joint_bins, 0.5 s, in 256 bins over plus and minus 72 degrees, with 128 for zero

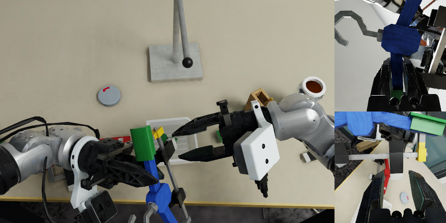R joints -72 -63 82 12 55 -51 54, 258 -25 202, -15 95 -26, 69 29 66, 32. L joints -80 62 -98 0 62 -16 82, 201 17 224, -37 -88 30, 55 -46 -70, 14. Camera 68 -2 670, 46 0 -89, 0 -100 0

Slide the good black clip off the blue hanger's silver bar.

127 130 128 125 123 131 122 0 128 128 128 128 128 128 128 0
